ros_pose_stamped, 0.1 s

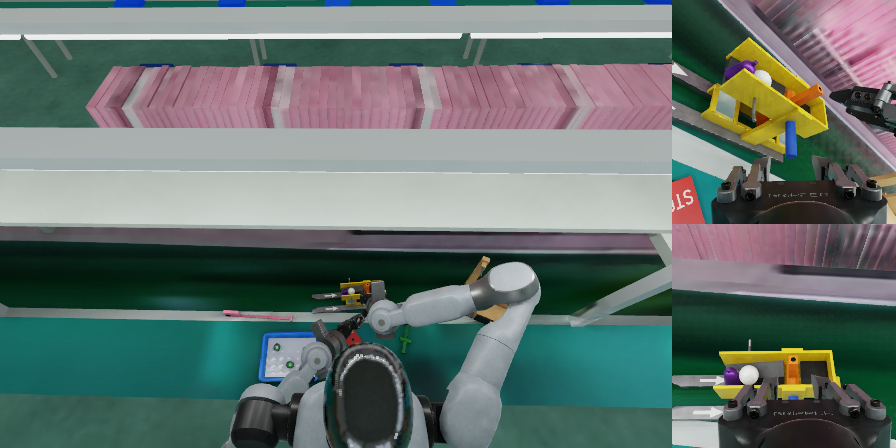R 454 -56 184, 62 6 -78, 10 -99 0, 34. L 388 -31 127, 69 -51 -52, 8 -65 75, 44. Camera -81 37 1383, 57 3 -82, 2 -100 -2
right_pose: {position: {x: 0.4538, y: -0.0564, z: 0.1839}, orientation: {x: -0.942, y: -0.048, z: -0.332, w: 0.017}}
right_gripper: {position: 0.0342}
left_pose: {position: {x: 0.3880, y: -0.0307, z: 0.1274}, orientation: {x: 0.850, y: 0.189, z: 0.324, w: 0.370}}
left_gripper: {position: 0.0437}

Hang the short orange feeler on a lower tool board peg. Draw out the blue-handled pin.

right_pose: {position: {x: 0.4657, y: -0.0553, z: 0.1685}, orientation: {x: -0.942, y: -0.048, z: -0.332, w: 0.018}}
right_gripper: {position: 0.0332}
left_pose: {position: {x: 0.4018, y: -0.0409, z: 0.1184}, orientation: {x: 0.848, y: 0.191, z: 0.323, w: 0.374}}
left_gripper: {position: 0.0435}
